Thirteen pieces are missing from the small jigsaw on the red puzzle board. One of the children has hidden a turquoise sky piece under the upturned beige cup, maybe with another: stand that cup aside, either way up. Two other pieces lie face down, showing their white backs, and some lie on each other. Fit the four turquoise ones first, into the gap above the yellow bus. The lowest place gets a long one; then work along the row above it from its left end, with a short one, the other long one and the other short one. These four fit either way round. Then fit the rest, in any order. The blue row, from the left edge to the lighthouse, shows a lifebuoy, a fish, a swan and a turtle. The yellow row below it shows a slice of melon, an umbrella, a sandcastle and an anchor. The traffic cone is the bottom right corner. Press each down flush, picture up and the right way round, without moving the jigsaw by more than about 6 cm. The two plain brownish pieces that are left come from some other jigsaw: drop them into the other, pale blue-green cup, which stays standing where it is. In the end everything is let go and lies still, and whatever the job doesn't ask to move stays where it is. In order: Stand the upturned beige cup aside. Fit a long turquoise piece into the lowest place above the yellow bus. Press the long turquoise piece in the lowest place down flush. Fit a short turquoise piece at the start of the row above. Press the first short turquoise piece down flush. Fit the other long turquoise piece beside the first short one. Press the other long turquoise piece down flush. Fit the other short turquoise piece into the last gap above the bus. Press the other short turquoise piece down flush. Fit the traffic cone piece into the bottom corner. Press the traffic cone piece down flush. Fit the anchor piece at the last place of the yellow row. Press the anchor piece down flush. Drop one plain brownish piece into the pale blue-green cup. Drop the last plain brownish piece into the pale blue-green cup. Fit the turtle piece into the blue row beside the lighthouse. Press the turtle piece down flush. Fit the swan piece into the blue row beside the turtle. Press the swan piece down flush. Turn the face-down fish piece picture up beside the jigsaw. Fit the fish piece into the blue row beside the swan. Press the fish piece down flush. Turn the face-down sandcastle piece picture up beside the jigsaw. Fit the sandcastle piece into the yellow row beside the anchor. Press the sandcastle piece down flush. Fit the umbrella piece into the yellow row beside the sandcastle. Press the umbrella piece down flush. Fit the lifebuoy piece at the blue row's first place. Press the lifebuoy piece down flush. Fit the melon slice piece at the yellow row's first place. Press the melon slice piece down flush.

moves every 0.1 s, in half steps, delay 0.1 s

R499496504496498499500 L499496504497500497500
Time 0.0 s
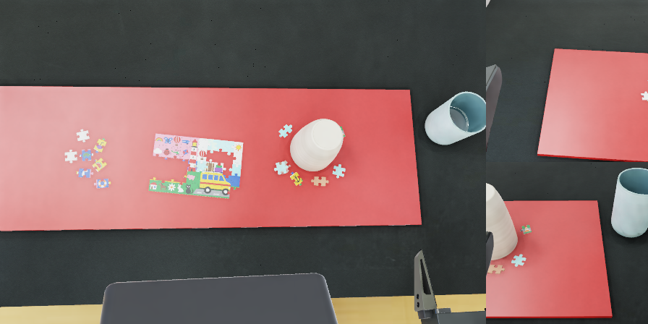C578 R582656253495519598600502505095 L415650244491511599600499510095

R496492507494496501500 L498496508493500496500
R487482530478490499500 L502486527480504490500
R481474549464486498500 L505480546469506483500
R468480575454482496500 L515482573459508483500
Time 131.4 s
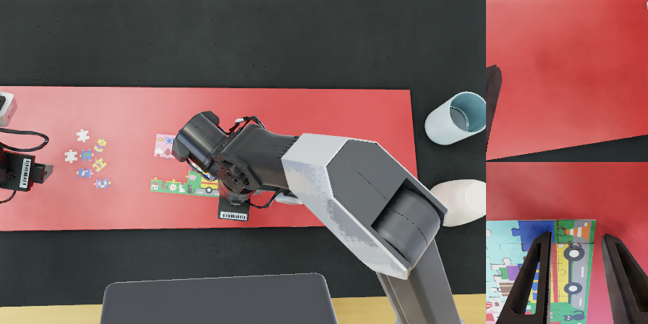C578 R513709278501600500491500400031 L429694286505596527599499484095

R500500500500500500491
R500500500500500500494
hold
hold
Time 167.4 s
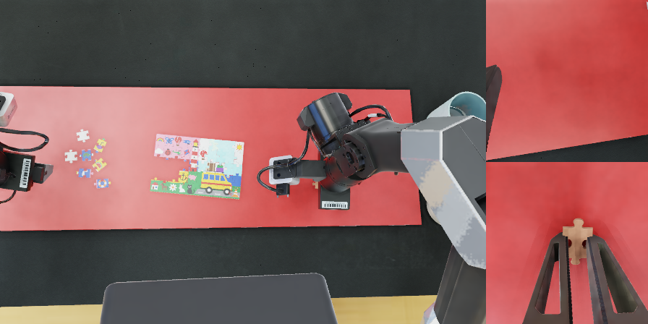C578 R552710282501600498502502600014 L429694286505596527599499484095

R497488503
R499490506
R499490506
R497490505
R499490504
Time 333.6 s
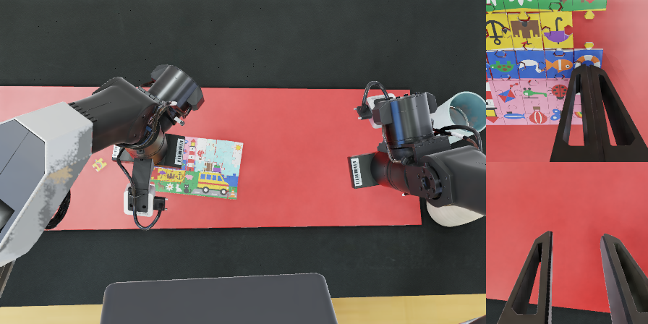C578 R566694289496597525598499519030 L480709292501600500400501510002

L497514495497500503500
L497516493
L499512496
L498508498
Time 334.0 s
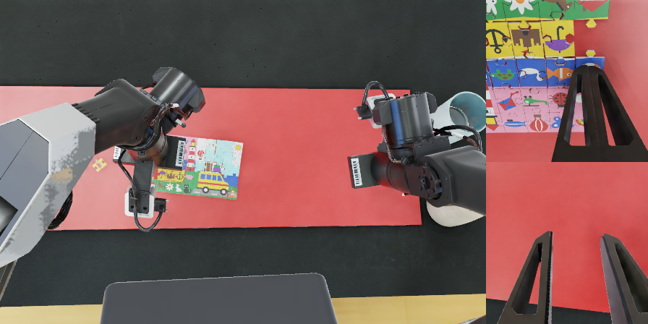C578 R566694289496597525598499519030 L480710291500600500400500510001

L498506498
L498504498
hold
L498504498
L500504500
L500504500
L500504500
L498504498
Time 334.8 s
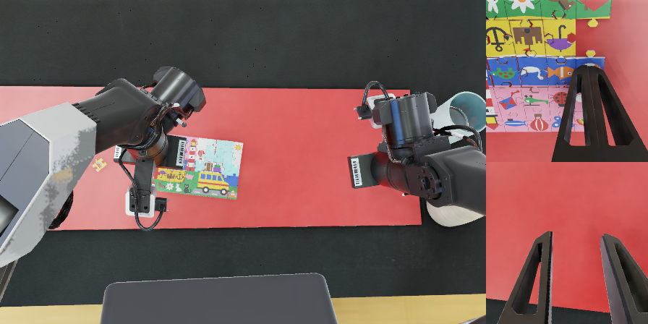C578 R566694289496597525598499519030 L480710291500600500400500510001

L498504498
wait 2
L500494502500500498500
L501486504503500497500
L503464513508498493500
L506444520512498490500
L494452517510488492500
L480470508505478497500
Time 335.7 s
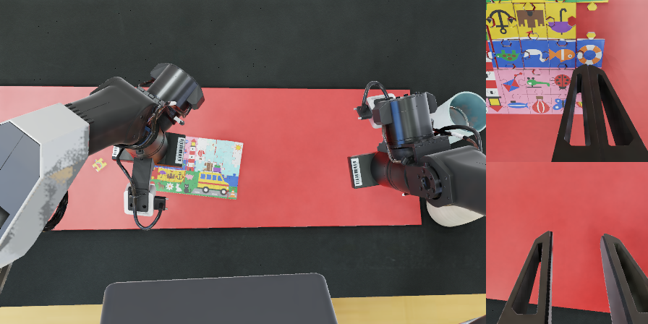C578 R566694289496597525598499519030 L480706292502600503400502508001

L437484497500442500500
L404490492498410502500
L390486491496404501500
L395486494498408500500
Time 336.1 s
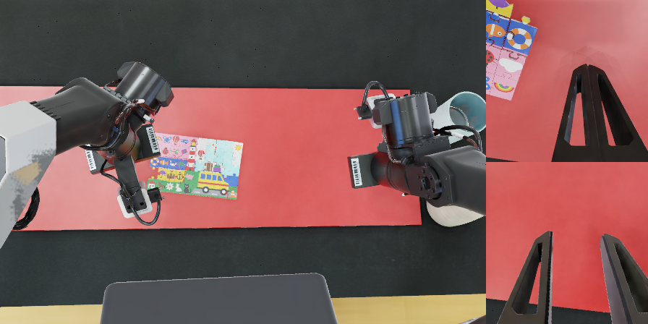C578 R566694289496597525598499519030 L467705291499600501407500462001

L431498498500442498500
L465512501502474498500
L491512502503492497500
L498508502
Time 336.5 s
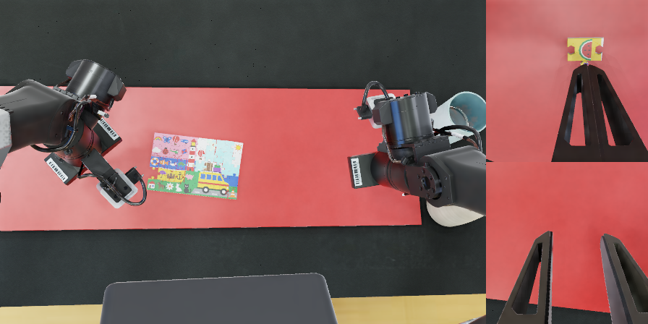C578 R566694289496597525598499519030 L455707290499600500427499432001

hold
hold
L500496502
L500494502
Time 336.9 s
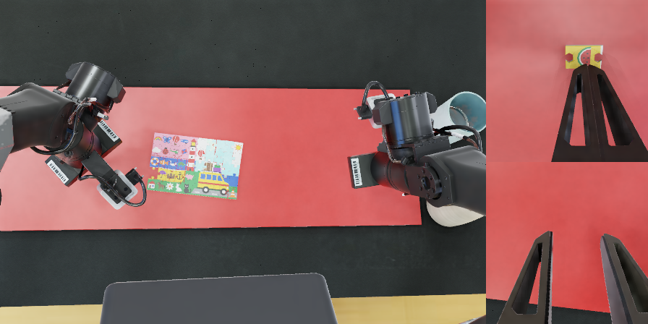C578 R566694289496597525598499519030 L455708290500600500427500432001

L500494502
L502496502
L502496502
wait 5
L500504500500500500527
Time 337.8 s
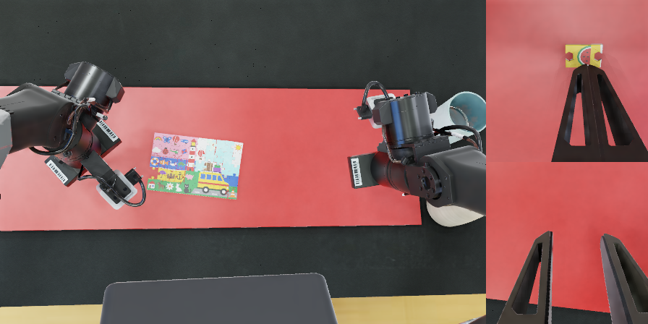C578 R566694289496597525598499519030 L455708290500600500427500432001

L502510502500498500527
L502516502500498500515
L500520500
L498518498
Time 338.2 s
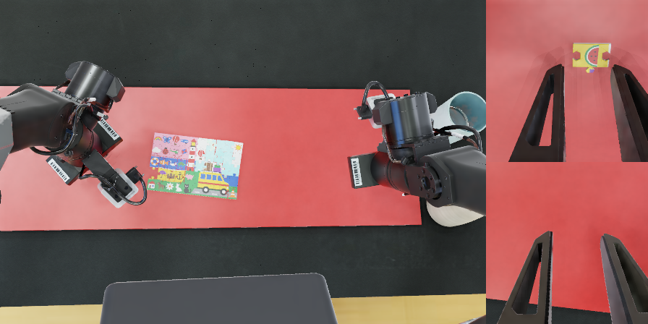C578 R566694289496597525598499519030 L456708291501600501427502431027

L499514496
L498510498
L498508498
L499506496
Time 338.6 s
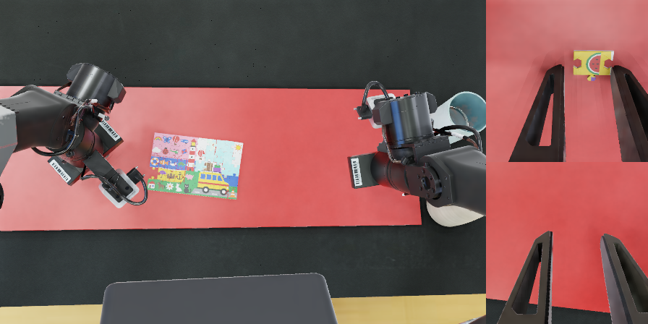C578 R566694289496597525598499519030 L456710291501600501428501431027

L499506496
L499506496
L498506498
L498506498
L499506496
L498506498
L498504498
L498504498
L498506498
L498506498
L500504498498502502495
L498504498498500502495
L500506498500500502495
L502504500500500500495
L502504500500502500495
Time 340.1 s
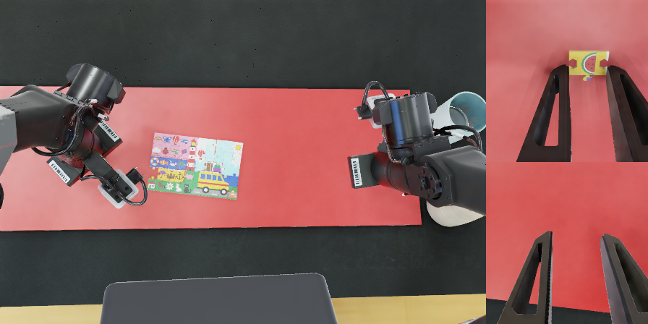C578 R566694289496597525598499519030 L455710290500600501428500431022

L504504501500502500495
L504504501500500498495
L503504503500500498495
L503504503500502498495
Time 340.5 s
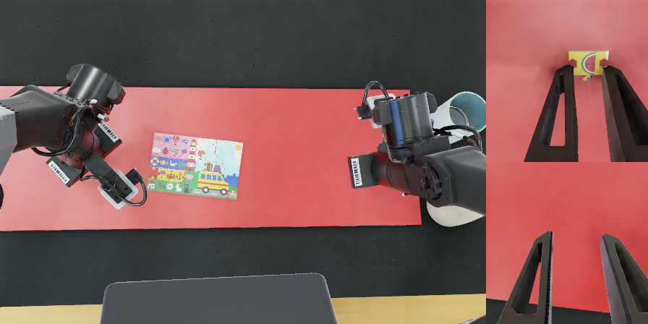C578 R566694289496597525598499519030 L455710290500600500428500431018

L503504503500502500508
L503500503
L503496503
L504492501
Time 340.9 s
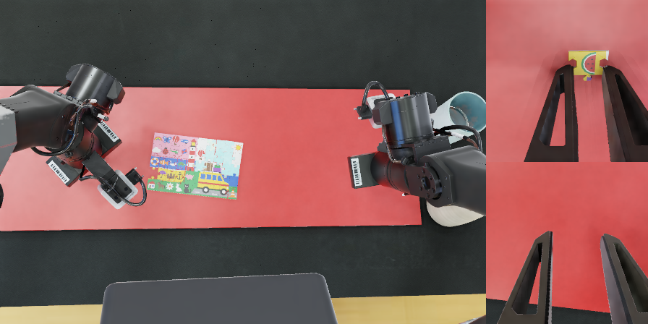C578 R566694289496597525598499519030 L455710290500600500428500431018

L504488501
L503486503
L503486505
L503486505
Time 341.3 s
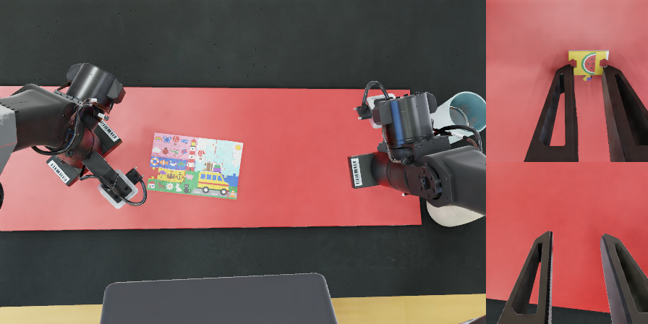C578 R566694289496597525598499519030 L455710290500600500428500431018

L503486505
L505488505
L505488507
L503488505
L501490504
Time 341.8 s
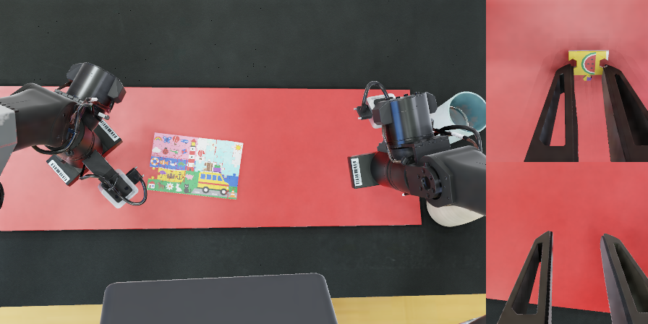C578 R566694289496597525598499519030 L455709290500600500427500431018

L502494502
L502496502
hold
hold
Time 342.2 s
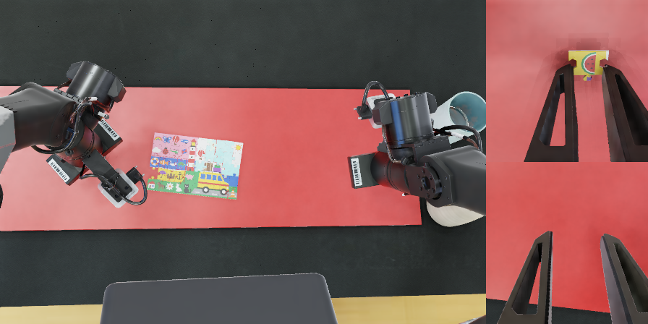C578 R566694289496597525598499519030 L455709291500600500427500431018

hold
L502490498500490500500
L504482499500480500500
L511486498502446498500
L517494497502416498500
L520500494500402500500
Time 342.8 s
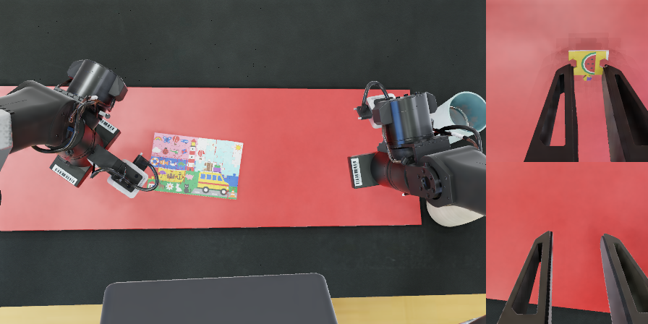C578 R566694289496597525598499519030 L457706290500600501452501412018

L521502490498398500500
L522502492500396500500
L521502490500394500500
L522504490498396500500
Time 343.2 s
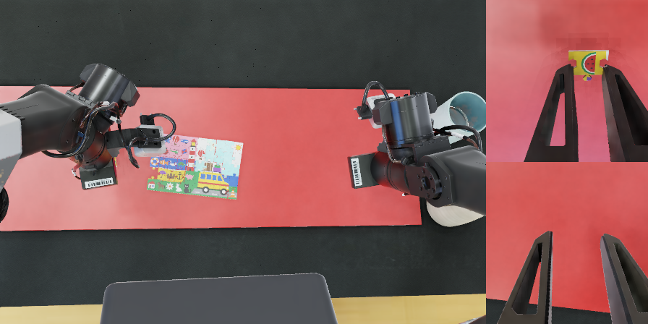C578 R566694289496597525598499519030 L461705289501600501529501404018

L520504492498398502500
L520506492498396502500
L521506490500396502500
L521506490500396502500
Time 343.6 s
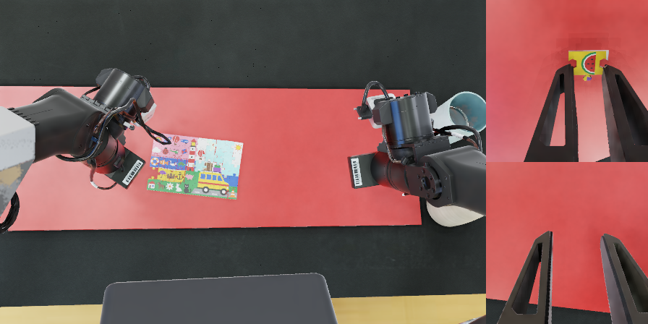C578 R566694289496597525598499519030 L465705288501600501589499455018

L522504490500398500500
L520504492498396500500
L520504492498396500500
L520506492500396502500
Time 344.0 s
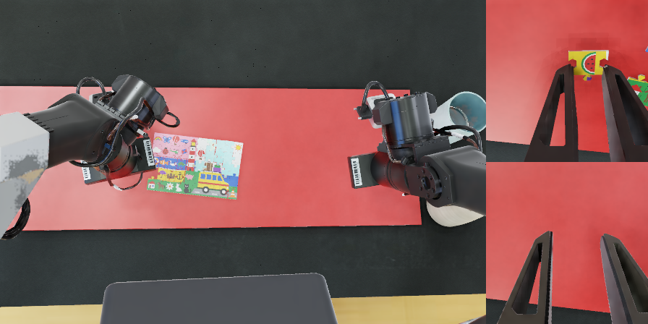C578 R566694289496597525598499519030 L469705286502600502594498533018

L521506488498396502500
L521506488498398500500
L521504490500400500500
L518504494500424502500
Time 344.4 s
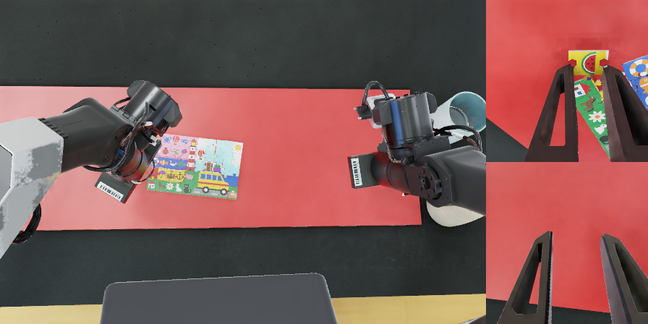C578 R566694289496597525598499519030 L473705285502600501541498591018

L515506497500448502500
L514512501498474500500
L514514501498494500500
L516518503
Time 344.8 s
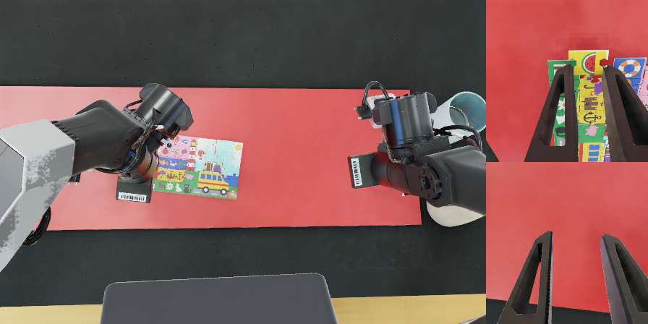C578 R566694289496597525598499519030 L476706285501600502510498599018

L520518504
L514516503
L508512500
L500508498
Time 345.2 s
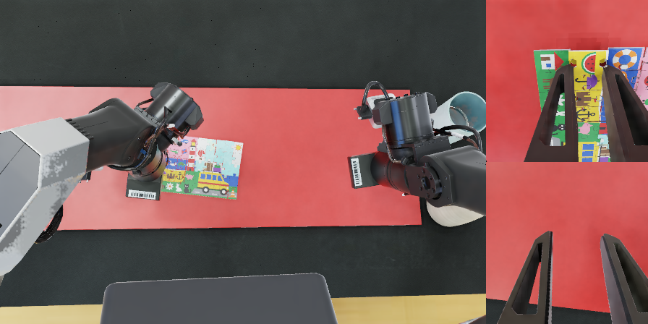C578 R566694289496597525598499519030 L480708286502600502510498599018

L500506498
L498504498
L498504498
L498504498
L498504498
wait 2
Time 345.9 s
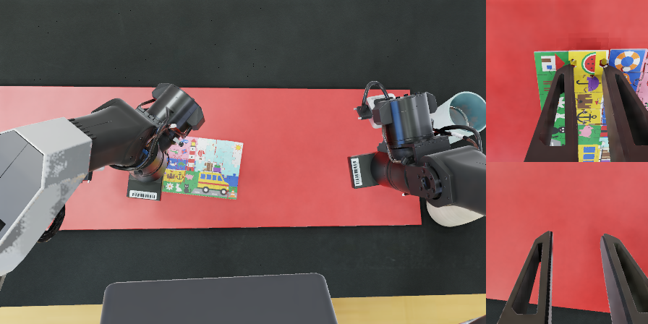C578 R566694289496597525598499519030 L480708286501600501510499600018

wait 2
L505502503
L509506504
L508506502
L504502501
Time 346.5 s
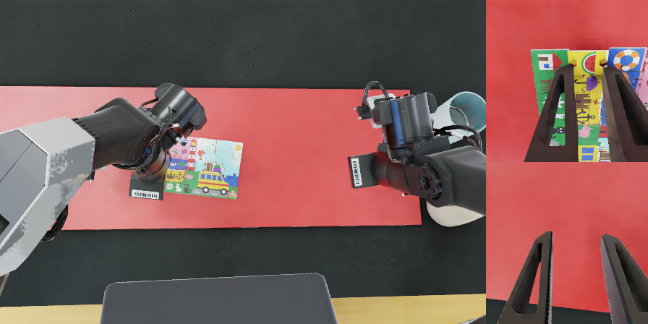C578 R566694289496597525598499519030 L480709286501600501510499600018

hold
hold
hold
hold
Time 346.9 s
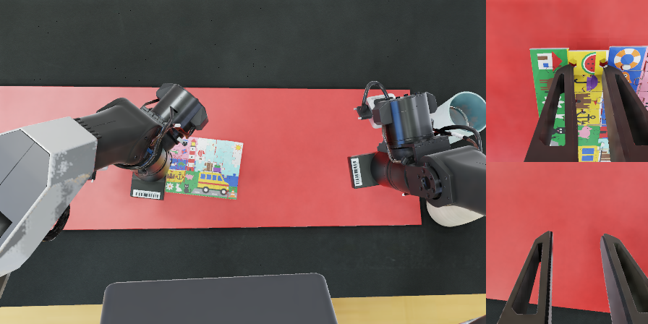C578 R566694289496597525598499519030 L481709286501600501510499600018

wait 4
L500500500500500500514
hold
L500500500500500500496
L500500500500500500491
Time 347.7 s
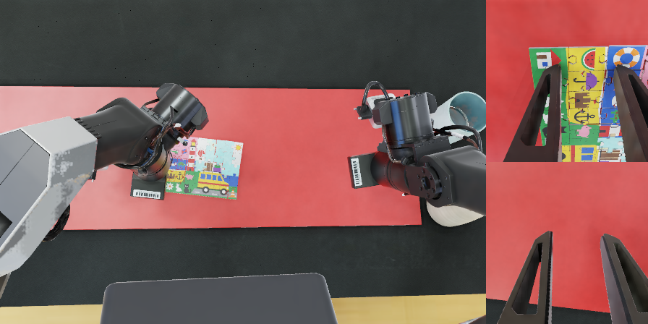C578 R566694289496597525598499519030 L481709286501600501510499600029

hold
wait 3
L500498500
L500496500
L500496502
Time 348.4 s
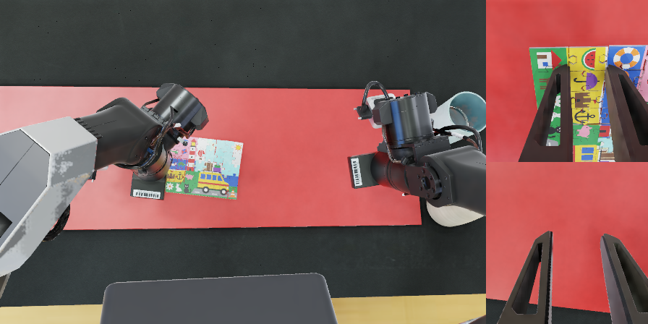C578 R566694289496597525598499519030 L481709286501600501510499600021

L502494502502500498500
L502494502
hold
hold
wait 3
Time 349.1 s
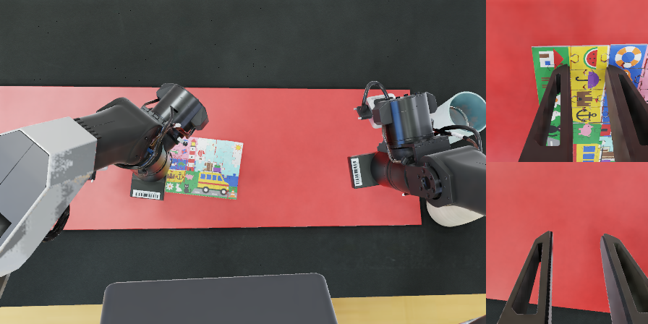C578 R566694289496597525598499519030 L481709286501600501510499600021

hold
hold
hold
L492500507500500500484
L483500513500500500484
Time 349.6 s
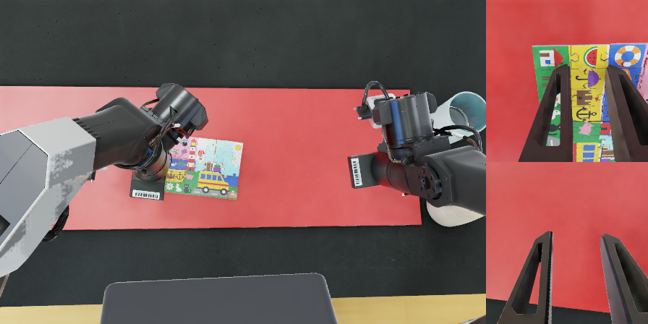C578 R566694289496597525598499519030 L481708286501600501510499599017

L484506509500500502493
L489512502498498502500
L497516495
L497516495495500503505
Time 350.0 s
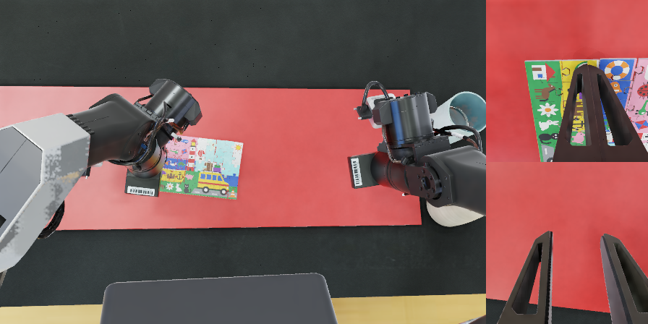C578 R566694289496597525598499519030 L479709287501600501510499600001

L497512495495500503505
L498508500498500502505
L500506500500500500505
L500504500500500500505
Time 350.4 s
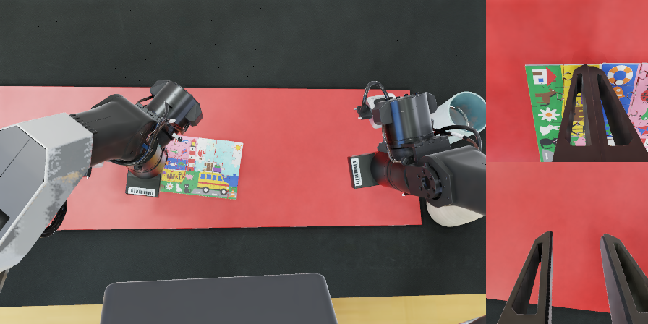C578 R566694289496597525598499519030 L479710287500600501510499599001

L498502498
L497504497
L496504499
L496504499
L498504498
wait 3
L500498502
L501492504500500498500
L504482509505500495500
L505470513508498493500
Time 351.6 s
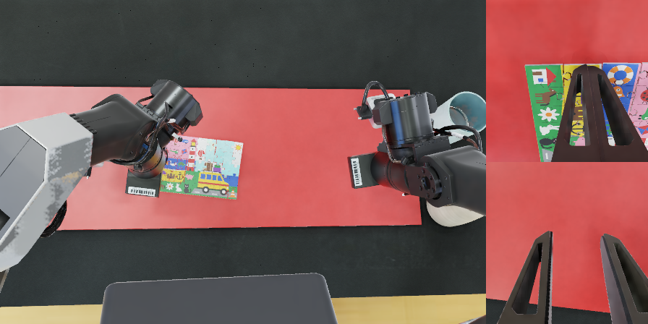C578 R566694289496597525598499519030 L479710287501600500510500599001

L504474511505498495500
L502480509
L501490506
L501492504
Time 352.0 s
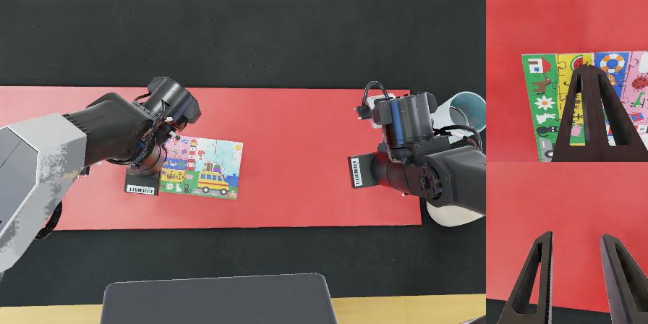C578 R566694289496597525598499519030 L479707288502600502510498599001

L501492504
L503492505
L501494504
L502496502
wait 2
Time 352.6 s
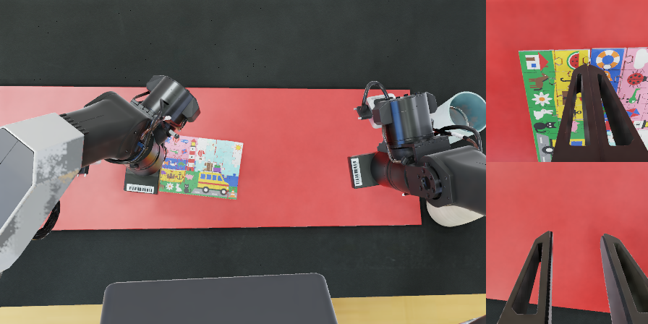C578 R566694289496597525598499519030 L479707288503600503510497599001

R500500500500498500540 L504496501502510502540
R500500500500498500540 L507492504501518504540
R500500500500500500540 L519478508503550513540
R500500500500500500532 L529468510506578522540
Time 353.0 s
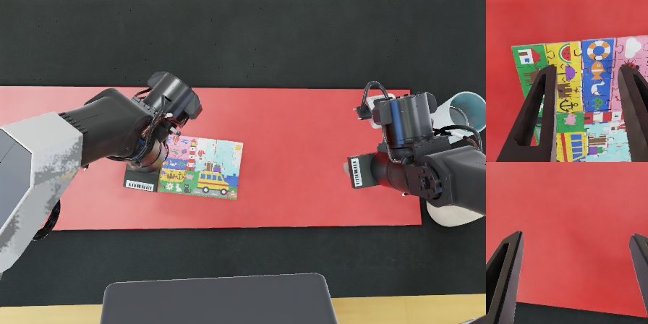C578 R566694289496597525598499520068 L480704289501600504521496598041

R500500500500500500520 L541462511510594522540
R500500502500500500508 L545460512513600523530
L544458514518600520514
L547458512521602515505
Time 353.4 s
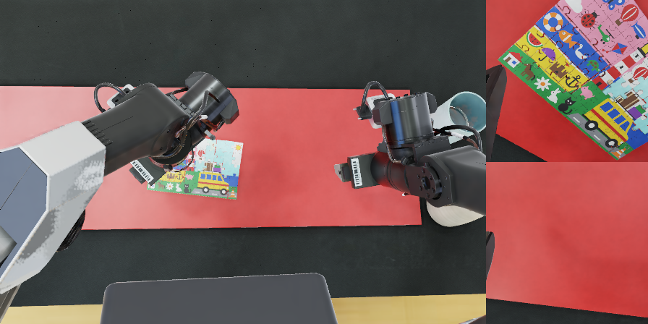C578 R566694289496597525598499520093 L486696292490598516579498561092

L543458511523594509500
L538452512526588503500
L523464507518556500500
L510478500511528498500
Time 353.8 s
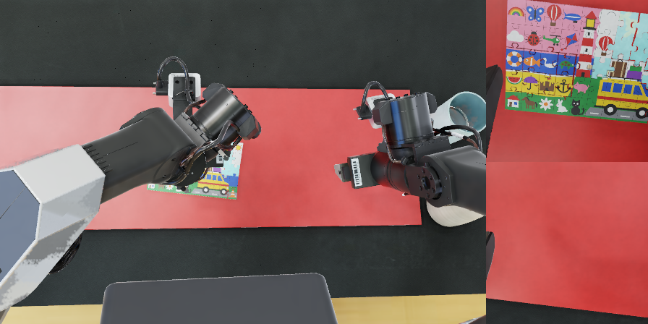C578 R566694289496597525598499520093 L494689295501594535600500499094

L504490499504512501500
hold
hold
hold
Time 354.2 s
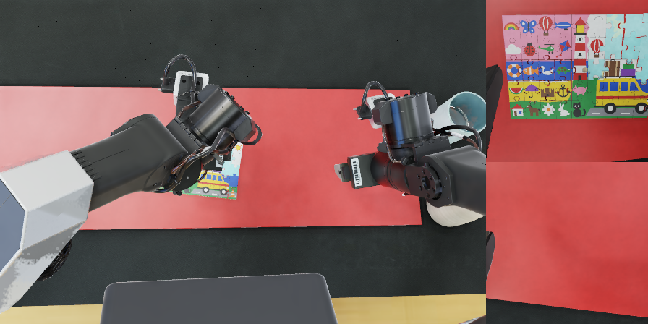C578 R566694289496597525598499520093 L495687296504593538600499491094

hold
hold
hold
hold
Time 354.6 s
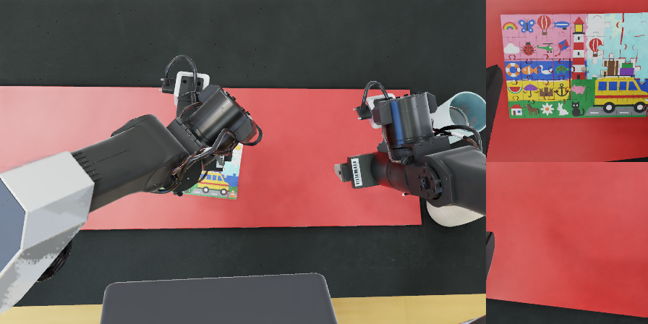C578 R566694289496597525598499520093 L495687295504593538600499491094

hold
hold
hold
hold
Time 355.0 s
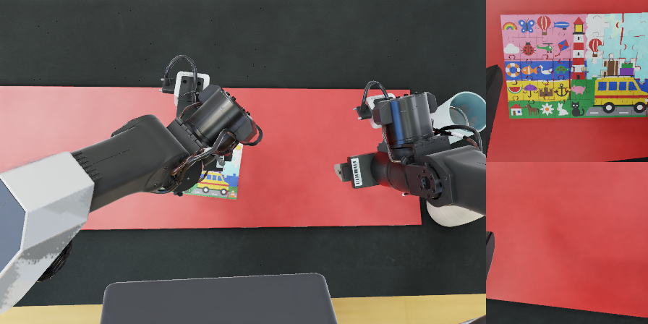C578 R566694289496597525598499520093 L495687295504592538600499491094

hold
hold
hold
hold
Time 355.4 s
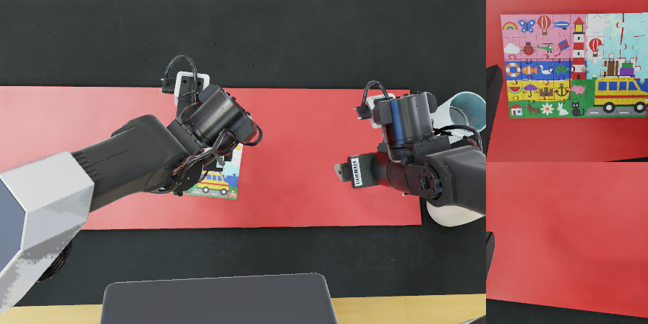C578 R566694289496597525598499520093 L495687295504592538600499491094

done
